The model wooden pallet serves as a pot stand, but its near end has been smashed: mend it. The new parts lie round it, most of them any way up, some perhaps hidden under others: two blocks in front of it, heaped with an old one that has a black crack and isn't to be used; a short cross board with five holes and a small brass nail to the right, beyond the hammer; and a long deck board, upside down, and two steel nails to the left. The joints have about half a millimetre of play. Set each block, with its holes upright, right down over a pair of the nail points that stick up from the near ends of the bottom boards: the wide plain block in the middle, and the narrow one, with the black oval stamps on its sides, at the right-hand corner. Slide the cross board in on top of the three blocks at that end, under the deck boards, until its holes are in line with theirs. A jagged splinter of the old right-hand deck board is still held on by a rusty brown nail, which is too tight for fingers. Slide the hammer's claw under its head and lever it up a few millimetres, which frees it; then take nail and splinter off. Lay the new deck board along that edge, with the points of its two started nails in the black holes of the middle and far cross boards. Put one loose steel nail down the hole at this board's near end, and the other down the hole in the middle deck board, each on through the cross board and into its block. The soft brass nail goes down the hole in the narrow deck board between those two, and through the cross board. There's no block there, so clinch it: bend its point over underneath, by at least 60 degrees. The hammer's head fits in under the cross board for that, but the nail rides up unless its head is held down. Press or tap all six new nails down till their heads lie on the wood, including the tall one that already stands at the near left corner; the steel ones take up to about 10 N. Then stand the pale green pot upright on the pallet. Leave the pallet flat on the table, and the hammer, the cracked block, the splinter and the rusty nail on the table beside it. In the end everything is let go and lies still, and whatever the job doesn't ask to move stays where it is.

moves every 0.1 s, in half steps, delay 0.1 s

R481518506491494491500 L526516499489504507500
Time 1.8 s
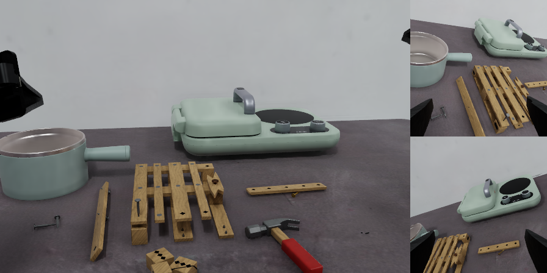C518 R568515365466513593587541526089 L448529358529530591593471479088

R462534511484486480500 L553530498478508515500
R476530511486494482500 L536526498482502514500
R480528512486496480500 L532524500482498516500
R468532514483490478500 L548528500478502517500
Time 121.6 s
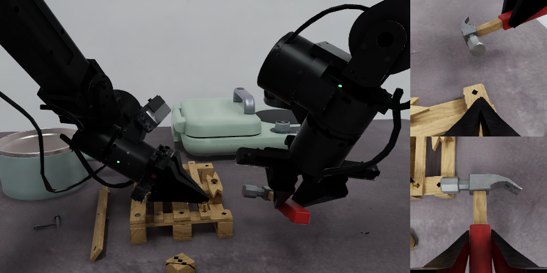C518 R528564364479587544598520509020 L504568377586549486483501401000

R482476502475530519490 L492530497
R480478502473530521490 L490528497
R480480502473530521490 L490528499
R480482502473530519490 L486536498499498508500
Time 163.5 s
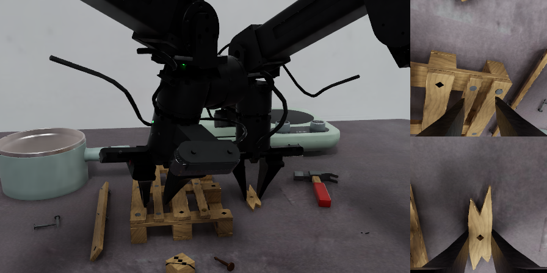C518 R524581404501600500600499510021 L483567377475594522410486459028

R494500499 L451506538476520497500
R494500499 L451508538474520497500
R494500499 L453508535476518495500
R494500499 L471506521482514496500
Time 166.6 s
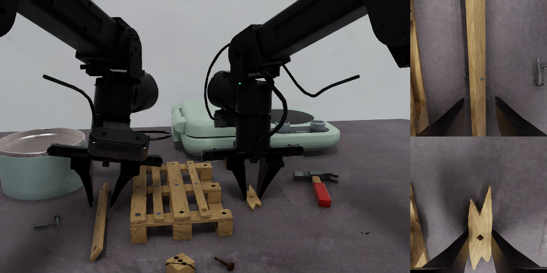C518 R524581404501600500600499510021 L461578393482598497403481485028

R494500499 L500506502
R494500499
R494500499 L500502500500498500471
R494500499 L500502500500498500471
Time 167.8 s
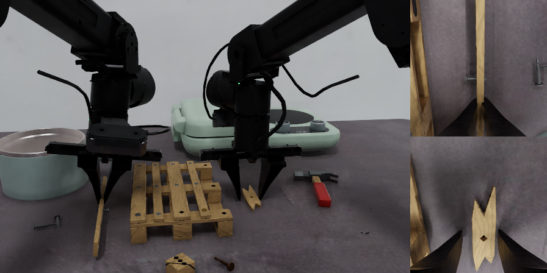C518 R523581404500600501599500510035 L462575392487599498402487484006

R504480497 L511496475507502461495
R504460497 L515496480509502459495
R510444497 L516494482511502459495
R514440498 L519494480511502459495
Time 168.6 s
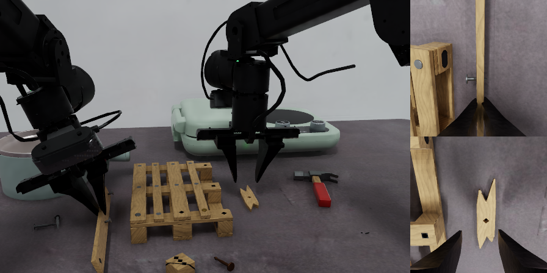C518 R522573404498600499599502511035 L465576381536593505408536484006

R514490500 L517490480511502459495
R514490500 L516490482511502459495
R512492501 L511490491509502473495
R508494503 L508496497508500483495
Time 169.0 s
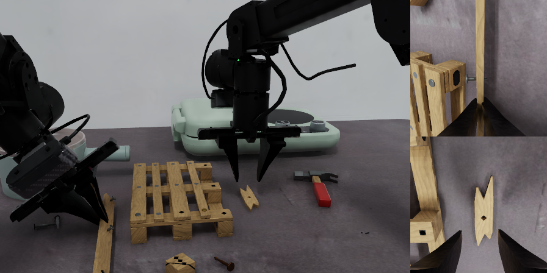C518 R522572404499600499599501511035 L467576376557581509420558486006

R504498502 L506502497508500487495
L506504497506500485495
L506502499506500487495
L504504500503500490495
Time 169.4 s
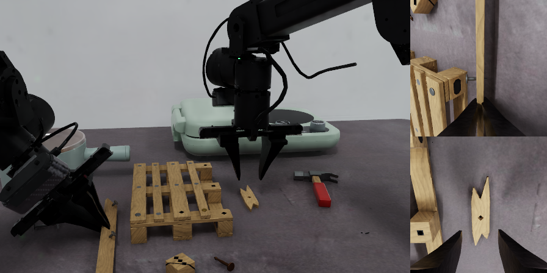C518 R523571404500600500599500510035 L468578374564576510425565488006

L502506502
L501506504
hold
hold
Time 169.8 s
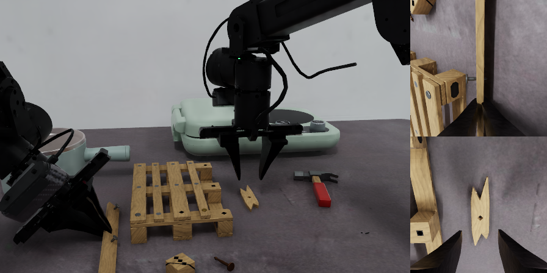C518 R523571404500600500599500510035 L469579374567574511427568489006

hold
hold
L498500500502498502515
L498500500502498502515
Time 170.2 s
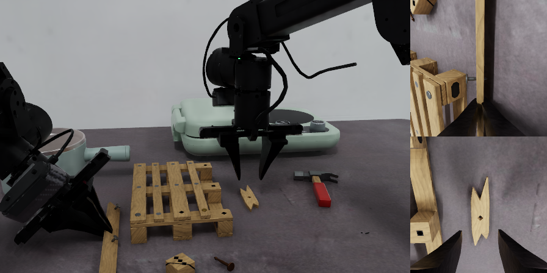C518 R523571404500600500599500510035 L469579374567573511428568489007

L498500502500498502511
hold
hold
hold
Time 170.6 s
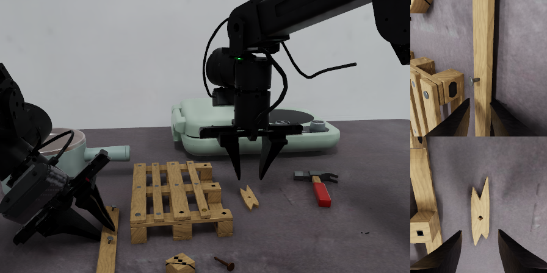C518 R523571404500600500599500510035 L469580374566574512427567489019

hold
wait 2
L488478497
L477458493
L480460485500500514507
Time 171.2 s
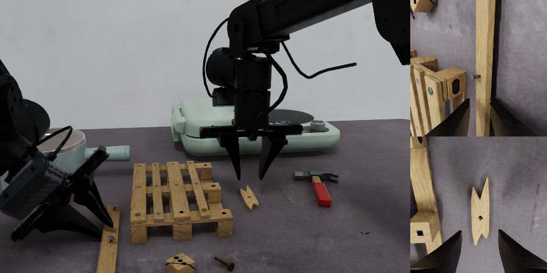C518 R523571404500600500599500510035 L467577375566574513427567488019

L491472477501500526507
L501488476500498536509
L505496478499494538507
L504502480499492540508
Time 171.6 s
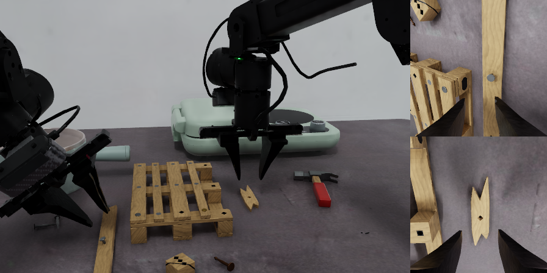C518 R523571404500600500599500510035 L467571371553584514417554490029

L502500480501492540506
L502500480501492540505
L502498482501494538500
L502498482500494536500
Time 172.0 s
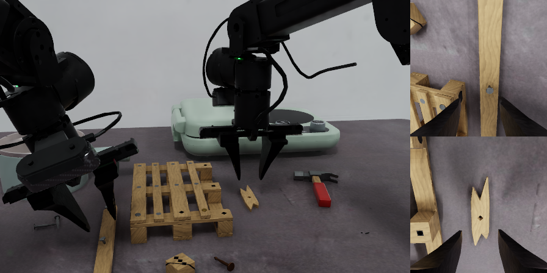C518 R523571404500600500599500510035 L468571367529594516406531488037

L502498484500494530500
L499498488501494526500
L499500488501494524500
L501500488501496524500
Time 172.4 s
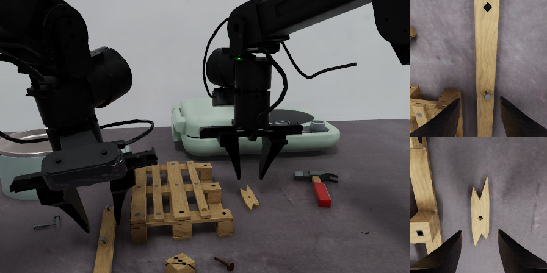C518 R523571404500600500599500510035 L469570364510598517402513486037

L501498488501496524500
L499498492500496518500
L496500498501498508500
hold
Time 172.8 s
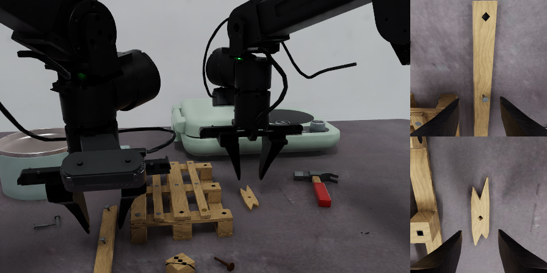C518 R523571404500600500599500510035 L470570362497598518401500484037

hold
hold
L496510501502502486500
L492516503504504470500
L493518505507506461500
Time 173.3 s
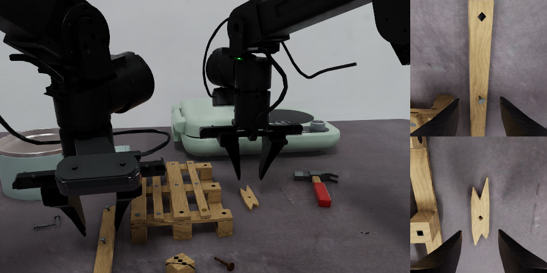C518 R523571404500600500599500510035 L468571362501598518402504483037

L501518506509508459500
L507520509506508466500
L511520509505508476500
L511516509504506484500
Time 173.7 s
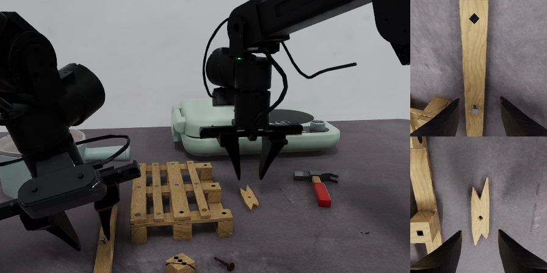C518 R523571404500600500599500510035 L467575362522595521405526484037

L509514507503504488500
L509512507503502492500
L509514505
L509514505
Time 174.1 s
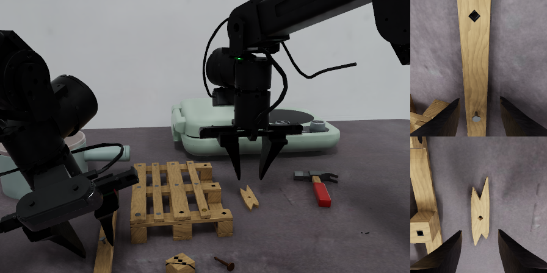C518 R523571404500600500599500510035 L468578363527594522406531486037

L508510503
L508504501
L508506503
L506506503
L506504503
L508504503500502496473
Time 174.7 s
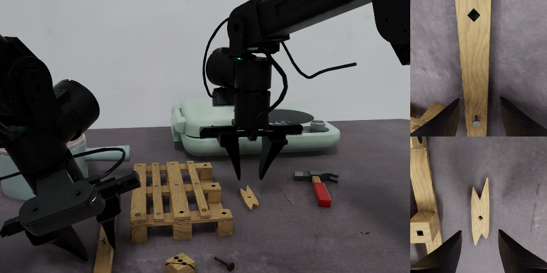C518 R523571404500600500599500510035 L468580363528594522406531486037

L508504503500502498473
L508502501500502496485
L506502501500502496490
L506500501500502496490
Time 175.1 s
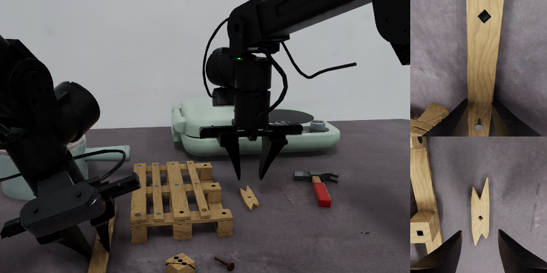C518 R523571404500600500599500510035 L468580364527594522406531486022

L508500501500502496490
L508500501
L508500501
L508500501
L508500501
L508500501
L508500501
L508500501
L508500501
R529496493508490503500 L512474501
R558492487514482504500 L514446504
R553488494514484504500 L510446503500502500490
R544490499515482506500 L513448508
R543496491513480506500 L521444513495500507490
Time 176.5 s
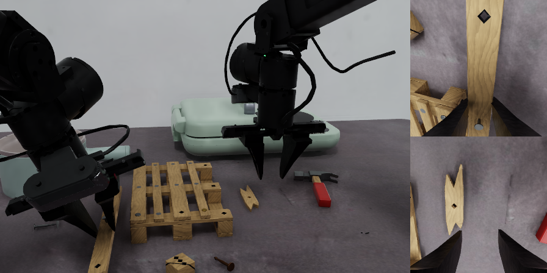C518 R533570401498600505598501517035 L470572365529593523406532488022

R549490492515480506500 L524434521499498508490
R530492500512486503500 L511460509497498506490
R531494498510486503500 L516468514497498508490
R539494491512482503500 L529462528497500512490
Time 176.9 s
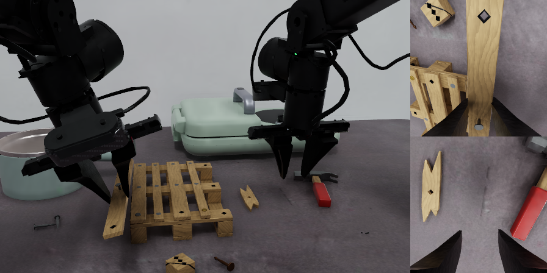C518 R540569400495599511597501526035 L474562369527594523405530488022

R552490490513480506500 L540450537499500512490
R529492497509486505500 L522470521497498510490
R527494495509484505500 L523484523497498512490
R538494489511482505500 L536484535496498514490
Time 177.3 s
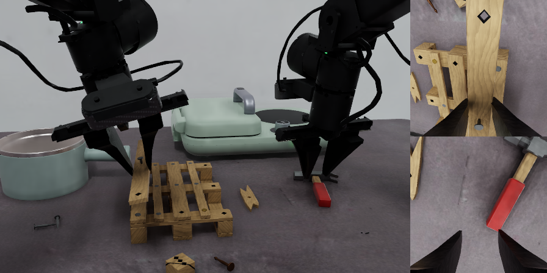C518 R550568398493598517594500535035 L481555375520596521403523488022

R550488488513480506500 L551478547498500514490
R529492495511484505500 L529486526499498510490
R504496500505490505500 L527498527499498512490
R492498503503494504500 L538500539496498516490
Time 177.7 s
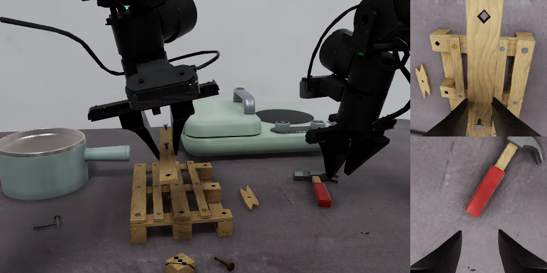C518 R558566396490597522591499542035 L490552382514597520402517488022

R494498501 L550502549498500516490
R494498501 L529502526497500512490
R494498501 L524520521497500512490
R496500501 L528536532498498514490
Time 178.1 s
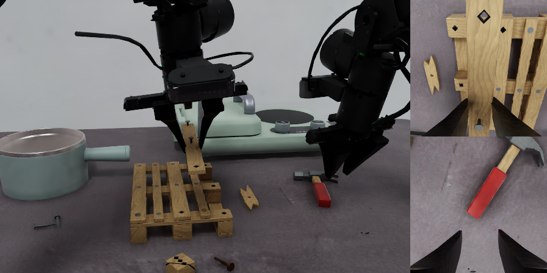C518 R557566396489597523590500544035 L498552389507598519401509488022

L538546537498500514490
L524530521497500510490
L512528514497500508490
L506530515499498506490
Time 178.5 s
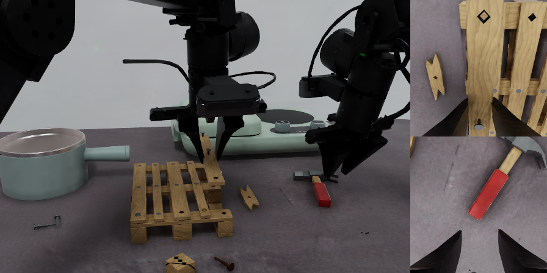C518 R557566396488597523590501544035 L505559395501598518401503488022

L508536513499500506490
L511530511
L511522511501500504490
L505520509
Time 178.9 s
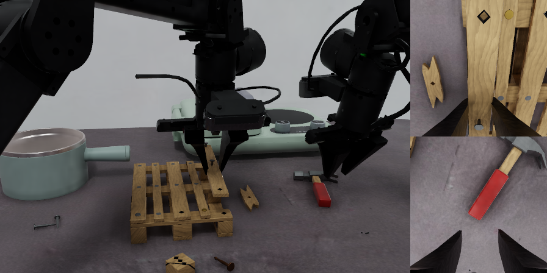C518 R557566396488596523590501544035 L506564396499598517401501488022

L501520504
L500518504
L498520502
L498522502
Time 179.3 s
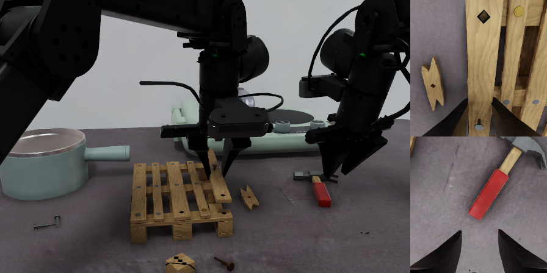C518 R557566396488596523590501544035 L507568397498598518401500488022

L500518502
L500510502
L498506502
L498506500
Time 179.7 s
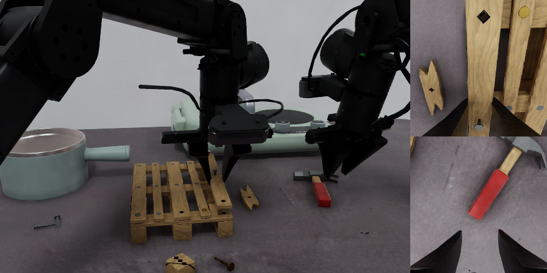C518 R557566396488596523590501544035 L507569398498598518401500488022

L498506502
L498504502
hold
hold
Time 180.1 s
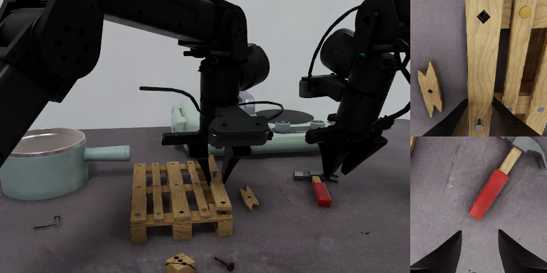C518 R557566396488596523590501544035 L507570398498598518401500488022

hold
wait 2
L500506498501496492490
L498512498502492484490
L502510500502494486490
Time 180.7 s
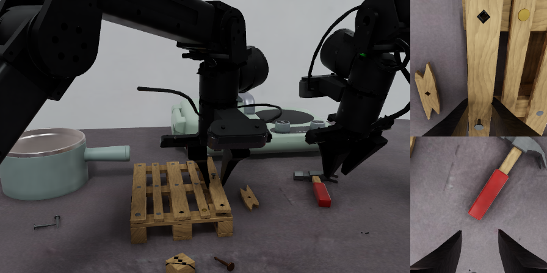C518 R557566396488596523590501544035 L507571397498598518401501487022

L505508505501498490490
L506508501
L504508499
L504506497
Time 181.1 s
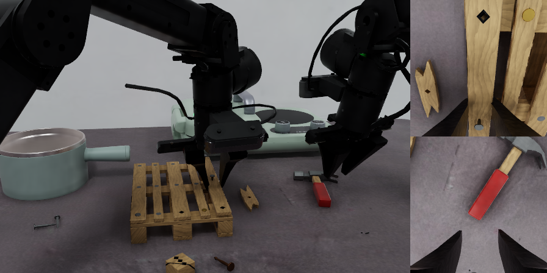C518 R557566396488596523590501544035 L507572398502598520401505485022

L500500500500500500490
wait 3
L504494499
L506488497498498498490
L505488495
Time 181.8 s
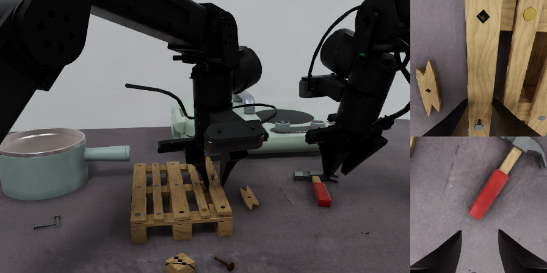C518 R557566396488596523590501544035 L507571398502598520401505485022

L503496494
L502498496
L502498496
L502498496
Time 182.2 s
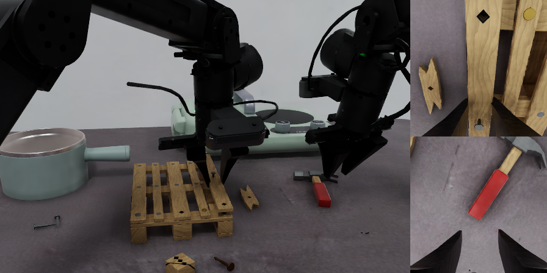C518 R557566396488596523590501544035 L507571398502598520401505484022

L502500496
hold
hold
hold
hold
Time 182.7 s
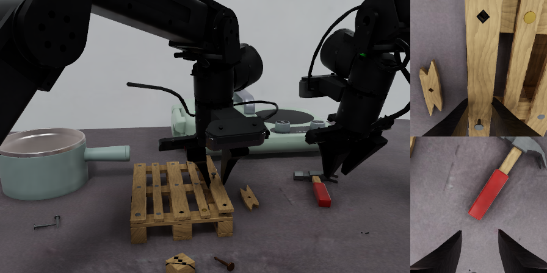C518 R557566396488596523590501544035 L507571397503598519401506484022

hold
L500502500498502498490
L500508500499502496490
L500512502
L500512504
L500508504
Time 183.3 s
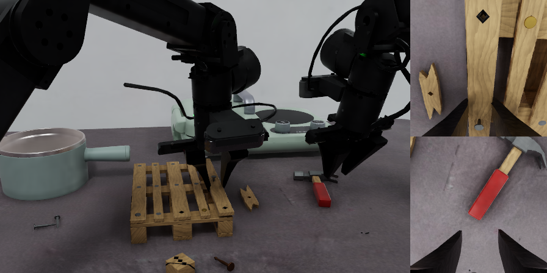C518 R557566396488596523590501544035 L507572397504598518402507484022

L500504502
hold
hold
L500502500500502500514
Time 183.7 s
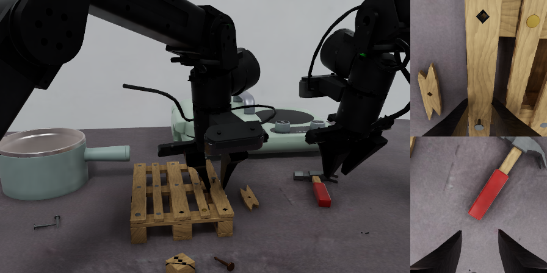C518 R557566396488596523590501544035 L507573397505598519402508484022

L500502500500502500510
L500502500500500500506
hold
L494478497500494498500
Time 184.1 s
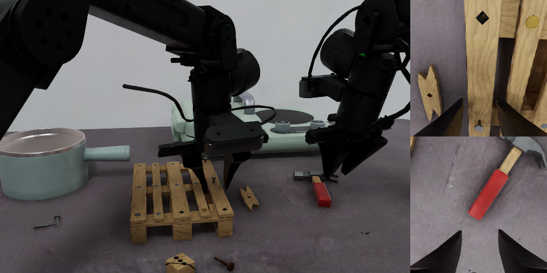C518 R557566396488596523590501544035 L507573397505598518401508485031

L491454493498490498500
L485456490497476494500
L479474491497464492500
L477494493495456491500
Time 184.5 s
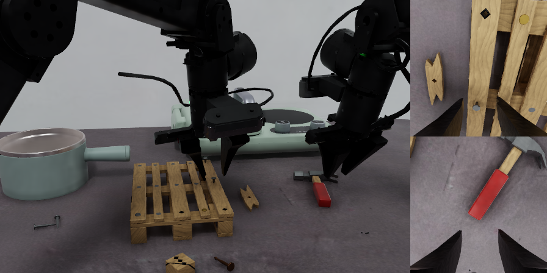C518 R557566396488596523590501544035 L506567397506598519403510479031

L478498495495454491500
L480498496495454489500
L482498496495454489500
L482500498495454489500
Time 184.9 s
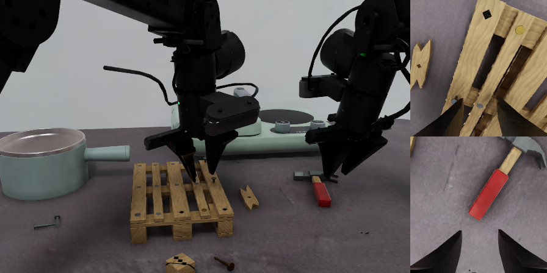C518 R557566396488596523590501544035 L501566395505598517414513450031

L482500496495454489500
L482498498497454490500
L484498498497454488500
L484498498497454488495
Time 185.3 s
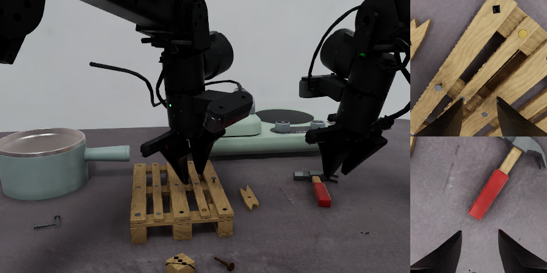C518 R557566396488596523590501544035 L497566394506599516432515428031

L484498498497454488495
L484498498495456489500
L484500500495456489500
R474498515500506500487 L484500498497460490500
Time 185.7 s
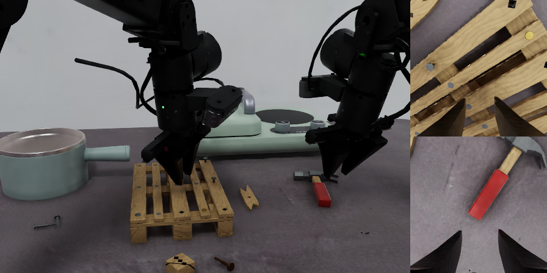C518 R557566396488596523590501544035 L494567393507599515455517412027

R448498530502510500487 L488498499499466492500
R435498538502514500492 L492496501499470492500
R458498529502514500500 L496498501499478494500
R460498529502514500486 L494498501499478494500
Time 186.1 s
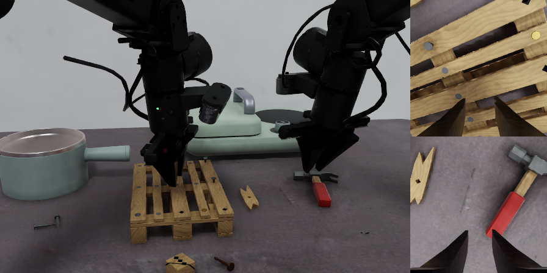C518 R547566401488596524591501541023 L491567393507599515474516405027

R449498534504514500487 L492498499499476492500
R437498539504516500494 L490498501499472492500
R458498527502512498500 L496496503499478494500
R460500527502514498500 L496496501499478494500
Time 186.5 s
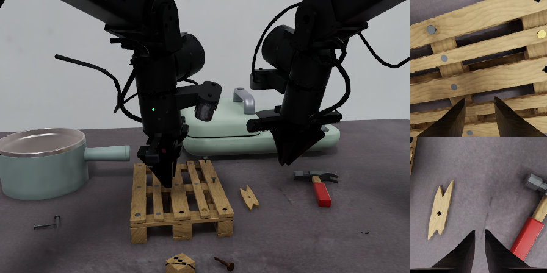C518 R537566407489596527594501534010 L489567392508599514488515402027

R452500532502516498500 L494498499499476494500
R437500537502516500500 L490498501499472494500
R461502525500512498500 L494496503501480494500
R463502526500512498490 L494496503501480494495
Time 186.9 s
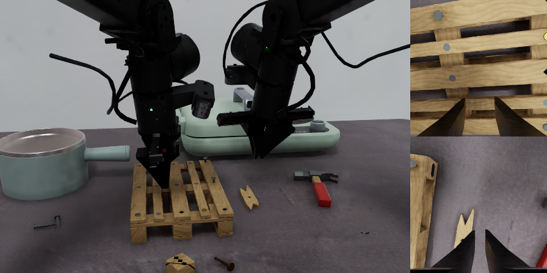C518 R527565413490595530596502528010 L487567392508599514502514401027

R454500533502514498490 L494498501499476492495
R439502537502516498500 L492498501499472492500
R459504523500512498500 L494496503501478494500
R463506522500514496500 L494496503501478494500
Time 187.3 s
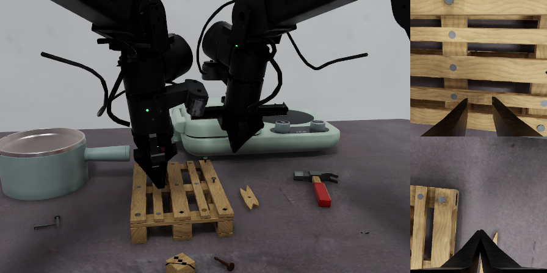C518 R516564419491594532598502521000 L485567391509599514516512402023

R454502533502516496500 L492498503499474494500
R443504535502516498500 L490498503499470492500
R461520521500512496500 L488496501499464492500
R480534512499510496500 L486496500499458490500
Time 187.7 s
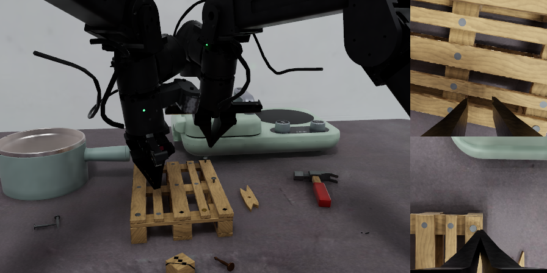C518 R507564425492594534599503515000 L483567391510599513530510405023

R495526507499506496500 L484498502497456490500
R501514504 L482498502497454490500
R504514502 L482498502497454490500
R504522502 L484496502497454490500
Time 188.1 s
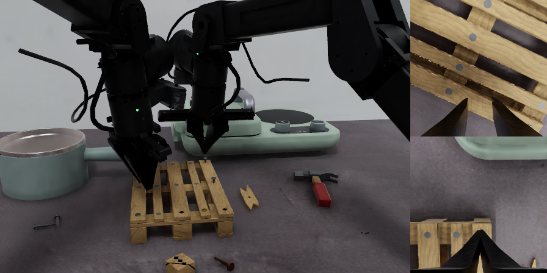C518 R504568427494594533599502512000 L479568390511599513557505418023

R504524499 L483496504497454490500
R504522497 L484496502499454490500
R505528493 L482498502499454490500
R505536491 L481496504499456490500
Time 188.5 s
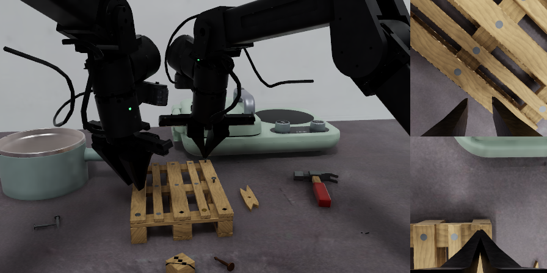C518 R504570427493594535599503512000 L476568389512598513578499437023

R506538487 L481496504497456490500
R506542483495502495500 L481496504497454490500
R506542483495502495500 L481498504497454490500
R509548479493500495500 L481498504499454492500
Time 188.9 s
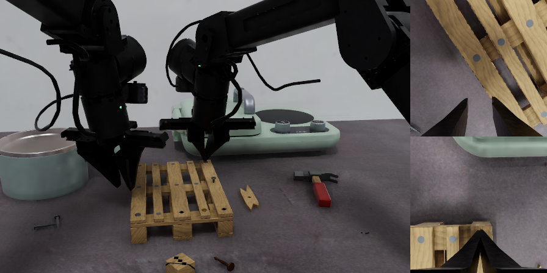C518 R504571427493592538599503511000 L472568388514598513592492461023

R509546479491500495500 L481498504499456492495
R508546481489500495500 L481496504497456492495
R509546479487500492500 L479496504497454492500
R509546479487500492500 L479496504497454492500
